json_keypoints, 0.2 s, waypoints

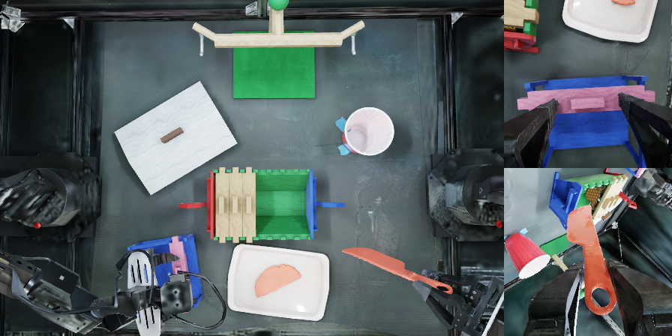R -139 -264 248, 37 73 -57, -36 68 64, 21. L -161 170 110, 7 -44 -90, -99 -15 0, 63. Camera 5 0 900, 7 2 -100, -1 -100 -2
{"right": {"points": [-183.7, -352.1, 316.8, -131.9, -277.9, 235.4, -146.8, -250.2, 261.5]}, "left": {"points": [-168.7, 222.7, 217.5, -201.6, 164.0, 109.9, -120.0, 176.4, 109.8]}}

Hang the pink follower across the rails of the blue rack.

{"right": {"points": [-183.8, -351.9, 317.0, -135.7, -270.6, 242.3, -142.9, -257.1, 255.1]}, "left": {"points": [-167.6, 220.6, 220.3, -200.6, 161.9, 112.7, -118.4, 174.6, 112.6]}}
